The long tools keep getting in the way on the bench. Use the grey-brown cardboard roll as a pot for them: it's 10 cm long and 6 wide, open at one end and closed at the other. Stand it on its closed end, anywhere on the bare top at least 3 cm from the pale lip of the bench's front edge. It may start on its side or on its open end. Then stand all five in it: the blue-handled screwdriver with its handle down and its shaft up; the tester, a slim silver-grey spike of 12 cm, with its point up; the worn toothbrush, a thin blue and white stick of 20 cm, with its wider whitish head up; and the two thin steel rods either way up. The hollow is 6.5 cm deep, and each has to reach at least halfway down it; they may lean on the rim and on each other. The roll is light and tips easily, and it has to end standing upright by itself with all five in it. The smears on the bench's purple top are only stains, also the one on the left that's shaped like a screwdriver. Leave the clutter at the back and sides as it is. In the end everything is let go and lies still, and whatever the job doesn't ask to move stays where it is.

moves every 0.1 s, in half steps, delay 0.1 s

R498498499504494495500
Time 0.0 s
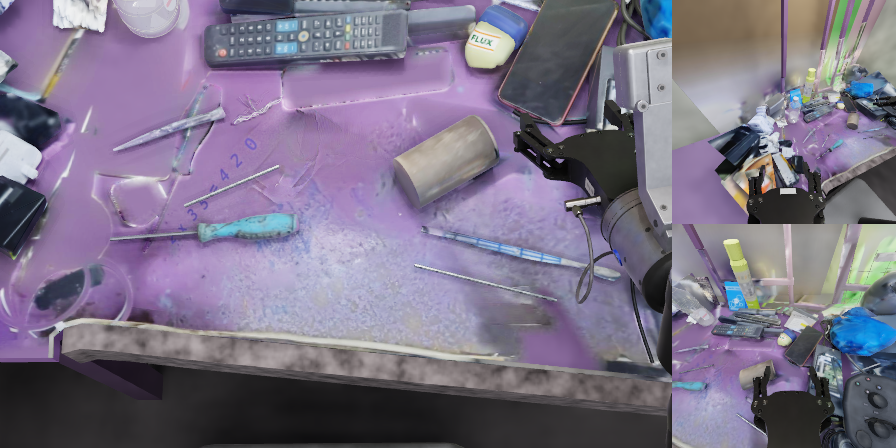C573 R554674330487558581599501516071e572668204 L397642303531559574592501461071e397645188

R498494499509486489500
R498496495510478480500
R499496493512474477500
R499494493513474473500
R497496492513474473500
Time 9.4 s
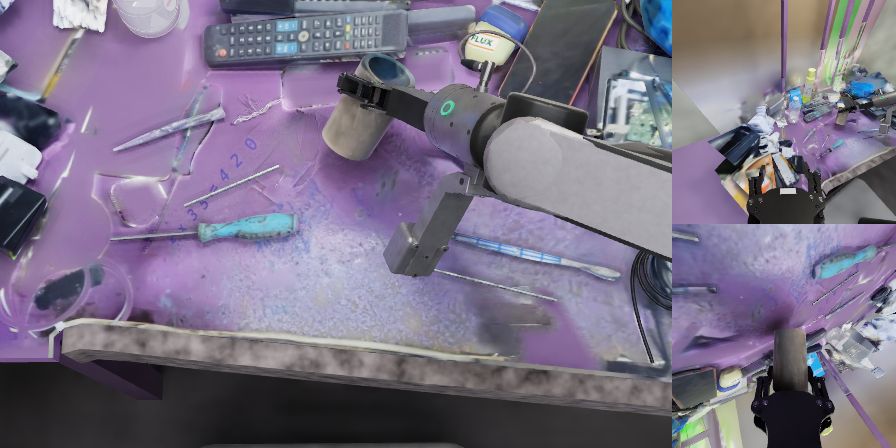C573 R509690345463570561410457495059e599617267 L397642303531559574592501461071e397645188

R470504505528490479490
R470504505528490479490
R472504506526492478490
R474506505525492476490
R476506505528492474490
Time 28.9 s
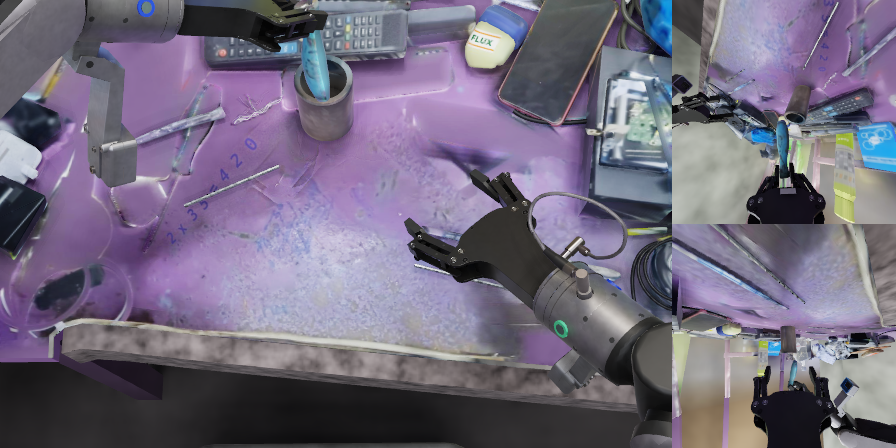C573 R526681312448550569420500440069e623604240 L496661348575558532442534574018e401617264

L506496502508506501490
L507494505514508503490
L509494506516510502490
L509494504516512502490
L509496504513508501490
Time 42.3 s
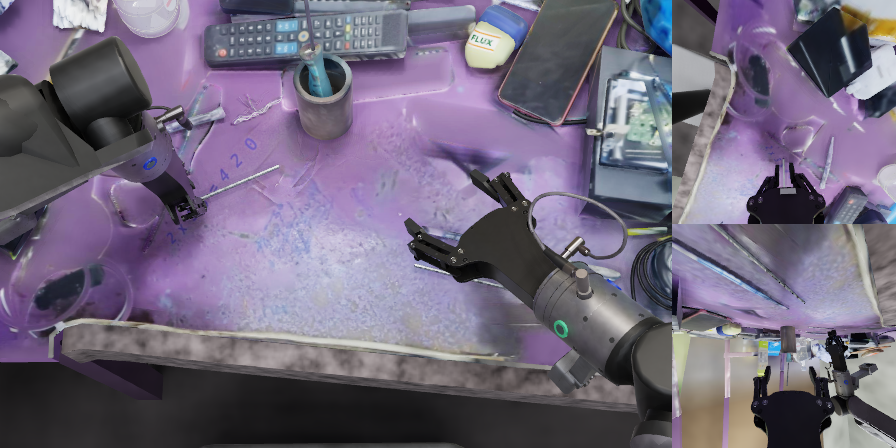C573 R526681312448550569420500440069e623604240 L464711323516598507459500591018e407605271

L501508498
L501508498500500500493
L503510499500500500493
L503512499
L503512499e507496505
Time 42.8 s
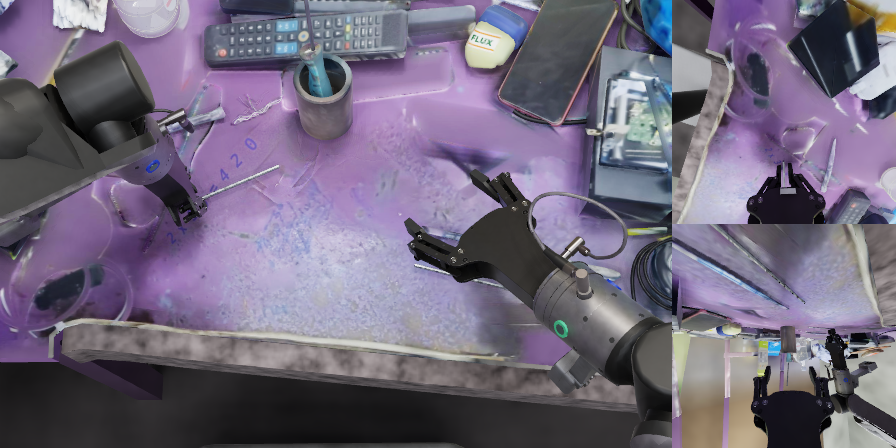C573 R526681312448550569420500440069e623604240 L464712323516599507459500591012e407606271

L501510498e505496504
L498504499
L498504499
L498504499
L498504499
L498504499
L498504499
L498504499
L499504497
L499504497
L499504497
L499504497
L499504497
L499504497
L499504497
L499504497
L499504497500500500490
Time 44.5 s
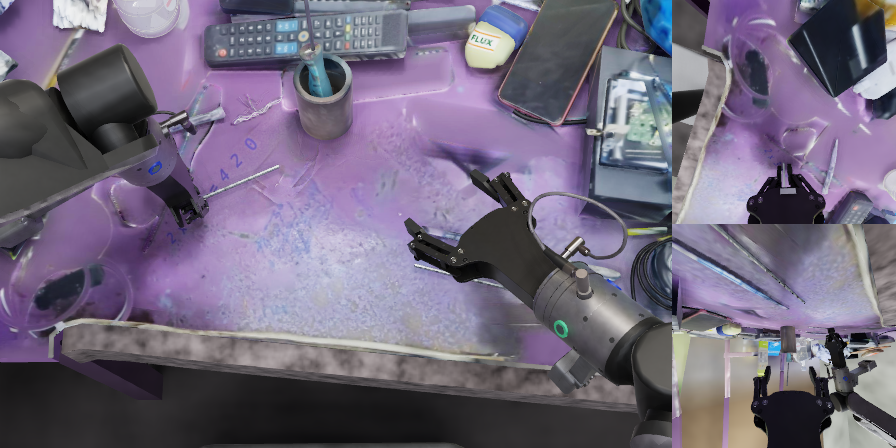C573 R526681312448550569420500440069e623604240 L464713323516598507459500591010e408606272

L499504497500500500490
L502502496
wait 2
L501490498
L503478499501496498498
L503466503
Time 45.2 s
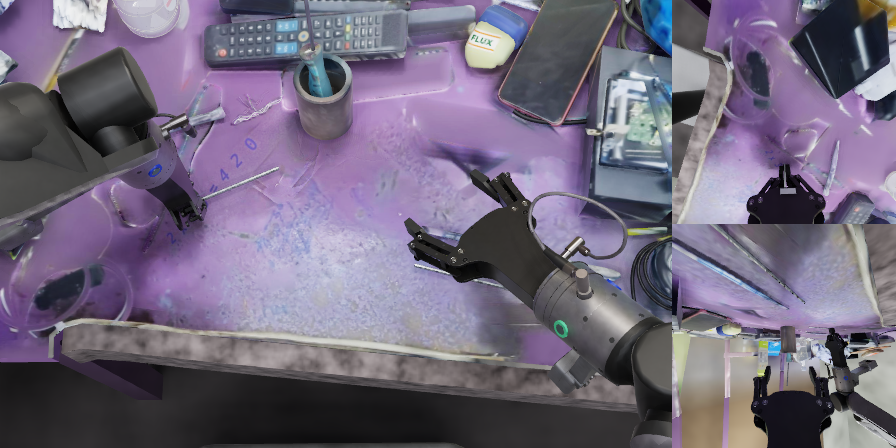C573 R526681312448550569420500440069e623604240 L464713322516598507458500591003e408606271

L503462508503496499498
L503474508
L503474508502488494498
L503468508502478490498
L504468506502478490498
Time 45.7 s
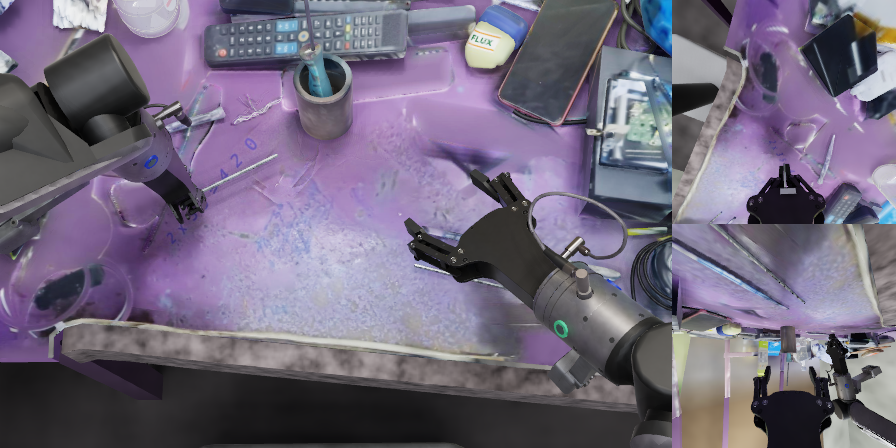C573 R526681312448550569420500440069e623604240 L465706323519598509449501586003e404604269

L505472504502474490498e477494482
L507472503502468486498e474496479
L503468508503466486498
L505470509502466486498
L507472503500468483498
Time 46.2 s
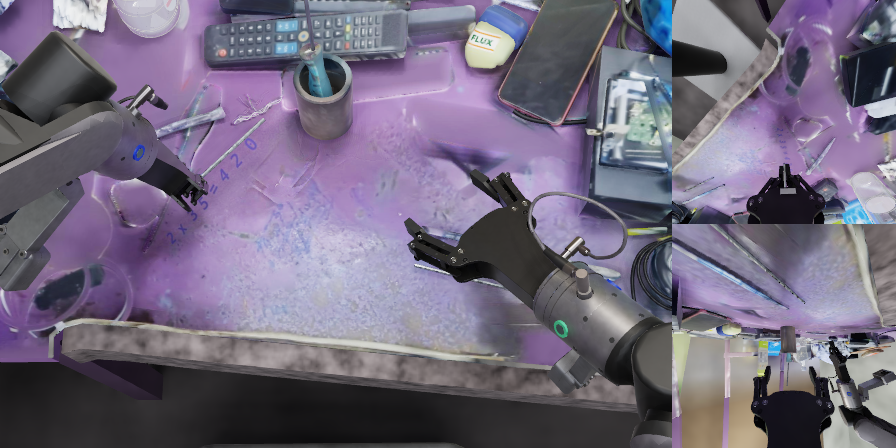C573 R526681312448550569420500440069e623604240 L466700323525596516429507570003e398605264

L507474505500466483498
L507474505499466482498e479496478
L507472505499468482498e480494479
L501470507498468484498
L506472507499468482498
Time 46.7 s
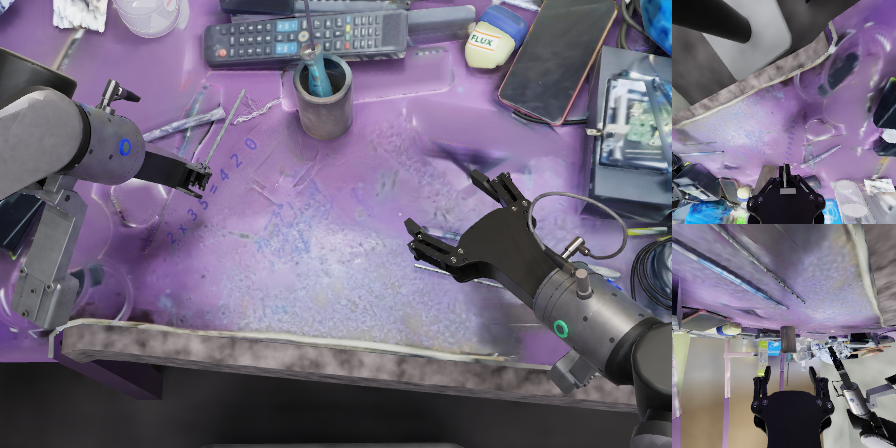C573 R526681312448550569420500440069e623604240 L468695323534591523413521545003e392606258

L508474507497470481498
L507474505497470481498
L506474507497468481498
L507476503496468479498
L509474506496470479498
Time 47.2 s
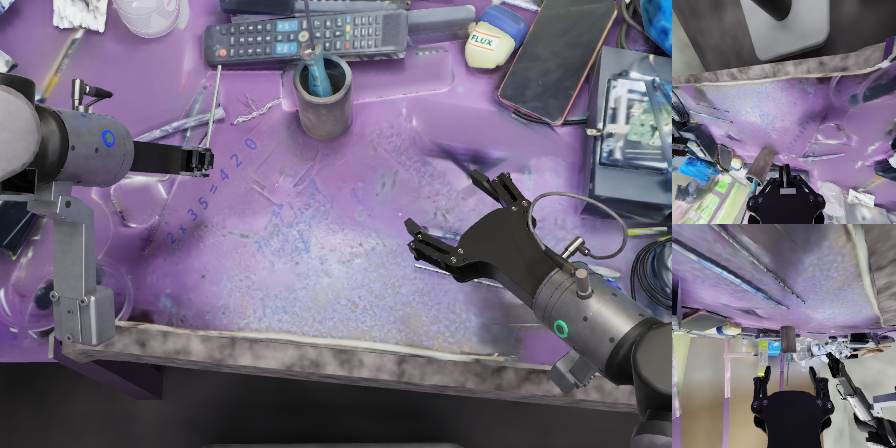C573 R526681312448550569420500440069e623604240 L470689324542586530409538517003e388607252

L507476505493472480498
L509474506494472478498
L506476507494470478498
L507476505492472477498
L509476506492472477498
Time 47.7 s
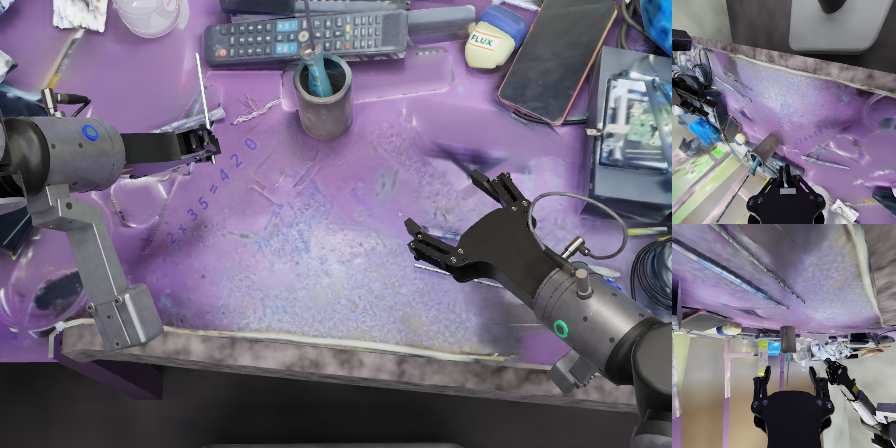C573 R526681312448550569420500440069e623604240 L473683325550578537420558487003e385608247

L509476506492472477498
L509478504490474477498
L509478506491474475498
L509476506491474475498
L509478506490476477498
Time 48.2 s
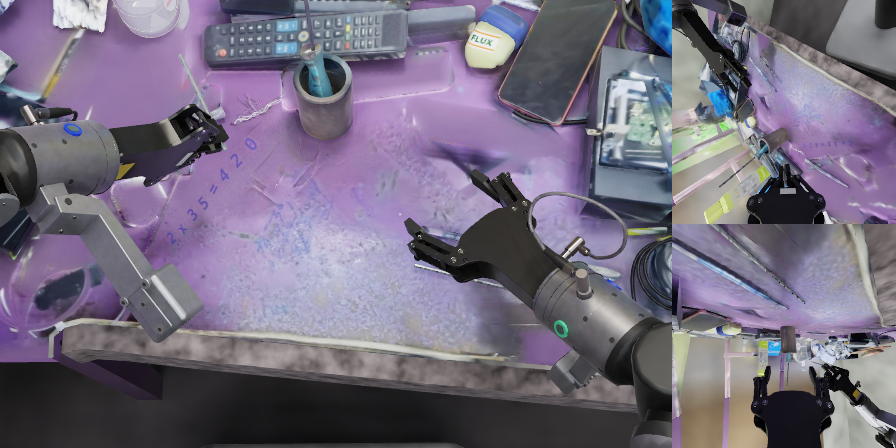C573 R526681312448550569420500440069e623604240 L475679326556571543438570464003e383609243

L510478506491476475498
L510478506489476474498
L509480506489478474498
L508478507489478474498
L507480505487478473498
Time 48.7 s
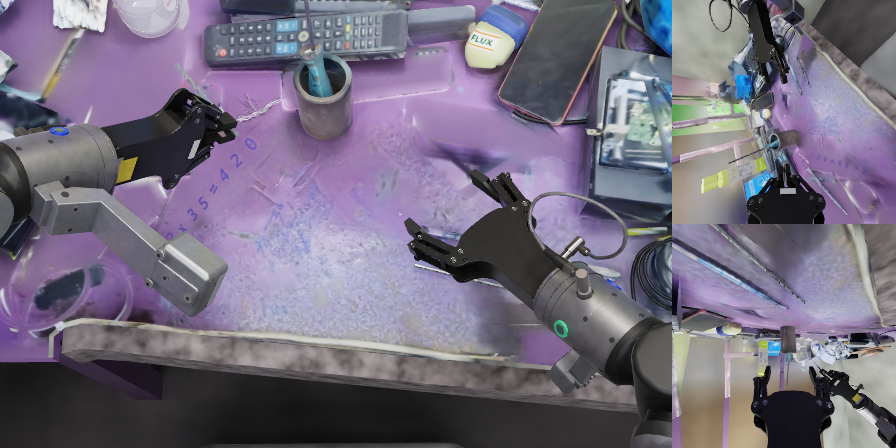C573 R526681312448550569420500440069e623604240 L478674327562561549469577443003e382611240

L509480506487478473498
L509482506487478473498
L509482506488480471498
L509482506488482471498
L509484506485482472498
